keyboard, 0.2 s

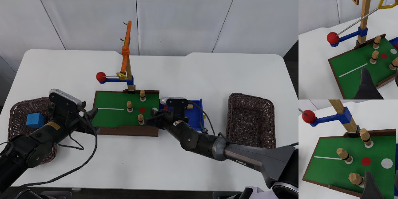R 36 694 326, -43 60 68, 89 41 20, 34. L -185 588 290, 37 54 75, 89 1 -45, 37. Camera 884, 1 88 48, 100 -1 0

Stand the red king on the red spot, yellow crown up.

R> d19 f33 w6 k2 e6 l5 x1 L> a22 r11 s18 i1 q3
